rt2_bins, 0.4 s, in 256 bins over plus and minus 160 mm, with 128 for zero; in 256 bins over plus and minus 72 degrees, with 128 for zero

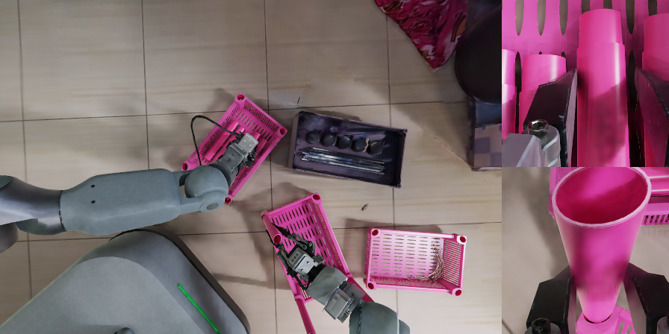R 300 20 163, -15 77 -62, 98 20 1, 24. L 425 244 20, 56 11 -82, 18 -98 0, 29. Camera 366 187 750, 0 -1 -100, 76 -65 0

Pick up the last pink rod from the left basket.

0 128 128 128 128 128 128 255 128 128 128 128 128 128 186
